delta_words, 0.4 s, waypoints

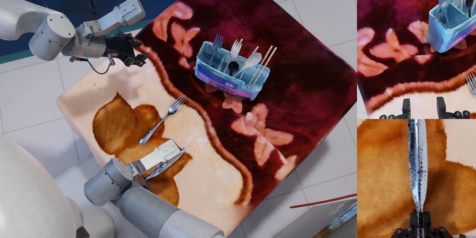R -91 987 132, 19 97 15, 62 0 -79, 7. L -99 850 442, 60 74 30, 44 0 -90, 33. Camera 1020, 0 96 29, 100 0 0

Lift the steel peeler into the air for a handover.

R up 16 away 2 tipaway 0 close 7 L right 0 tipaway 0 open 1
